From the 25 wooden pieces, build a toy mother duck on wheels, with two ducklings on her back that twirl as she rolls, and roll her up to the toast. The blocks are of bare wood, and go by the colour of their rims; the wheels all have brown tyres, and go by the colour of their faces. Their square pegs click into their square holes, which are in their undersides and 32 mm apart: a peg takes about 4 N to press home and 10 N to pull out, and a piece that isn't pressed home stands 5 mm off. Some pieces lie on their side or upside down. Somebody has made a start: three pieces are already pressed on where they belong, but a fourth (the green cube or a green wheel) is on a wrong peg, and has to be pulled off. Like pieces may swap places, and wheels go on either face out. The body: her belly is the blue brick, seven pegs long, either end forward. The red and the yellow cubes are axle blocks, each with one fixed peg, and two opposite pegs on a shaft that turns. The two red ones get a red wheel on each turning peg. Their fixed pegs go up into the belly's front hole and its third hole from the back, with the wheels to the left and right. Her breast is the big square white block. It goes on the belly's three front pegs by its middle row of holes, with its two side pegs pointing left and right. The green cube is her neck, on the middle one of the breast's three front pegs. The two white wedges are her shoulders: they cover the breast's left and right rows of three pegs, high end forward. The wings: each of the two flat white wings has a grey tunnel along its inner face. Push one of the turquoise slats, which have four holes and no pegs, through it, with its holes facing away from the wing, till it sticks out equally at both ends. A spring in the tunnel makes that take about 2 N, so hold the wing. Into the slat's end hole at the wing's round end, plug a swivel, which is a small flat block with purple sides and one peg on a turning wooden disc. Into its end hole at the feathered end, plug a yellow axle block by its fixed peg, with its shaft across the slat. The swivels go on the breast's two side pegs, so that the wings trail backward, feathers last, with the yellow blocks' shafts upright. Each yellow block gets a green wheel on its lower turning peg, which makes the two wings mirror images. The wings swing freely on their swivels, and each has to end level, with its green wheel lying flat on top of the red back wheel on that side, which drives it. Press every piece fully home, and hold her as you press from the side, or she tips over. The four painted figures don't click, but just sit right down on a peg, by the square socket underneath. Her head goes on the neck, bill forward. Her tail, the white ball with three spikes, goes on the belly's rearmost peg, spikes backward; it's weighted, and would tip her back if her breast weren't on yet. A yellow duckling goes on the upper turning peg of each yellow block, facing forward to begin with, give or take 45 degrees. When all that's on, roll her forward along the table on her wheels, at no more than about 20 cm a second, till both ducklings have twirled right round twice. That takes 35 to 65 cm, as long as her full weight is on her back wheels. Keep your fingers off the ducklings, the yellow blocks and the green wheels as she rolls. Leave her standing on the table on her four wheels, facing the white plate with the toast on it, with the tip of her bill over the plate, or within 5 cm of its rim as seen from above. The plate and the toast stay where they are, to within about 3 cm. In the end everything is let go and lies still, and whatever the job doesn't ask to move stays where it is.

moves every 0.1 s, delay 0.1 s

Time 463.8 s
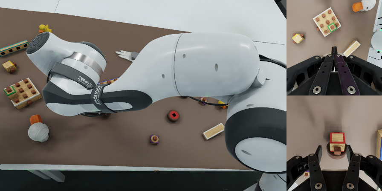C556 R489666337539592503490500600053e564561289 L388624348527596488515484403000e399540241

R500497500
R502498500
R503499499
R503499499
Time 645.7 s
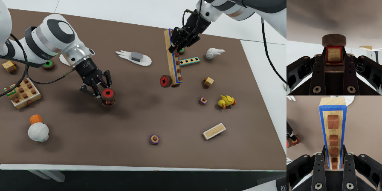C556 R550631389459590484582544536032e601545286 L496659348565549442568497573032e414556296

R438508500494499526490 L490411514501490496490
R436508501494499527490 L487419519501488495490
R436507503494499528490 L486428524502486494490
R436506504494500528490 L481450539502482491490
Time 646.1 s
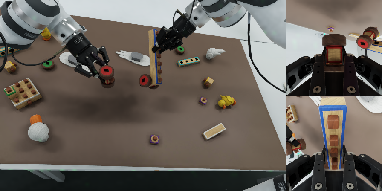C556 R531634387437574477567567532032e600548291 L493634356574548453558491581032e410549286

R437505504494500528490 L477467553502479490490
R438505505494501528490 L473489565502476488490
R439505505494501528490 L473504573503475488490
R441504505495501528490 L476524568504479489490
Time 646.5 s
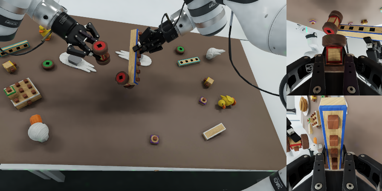C556 R511635386420553472547584526032e598554299 L486625374588540475534483593032e407548284

R443504505495501527490 L480541563504483490490
R455503506496502522490 L487548549503488492490
R466502506496502518490 L492548540502492493490
R482499507498502512490 L500532527502496495490
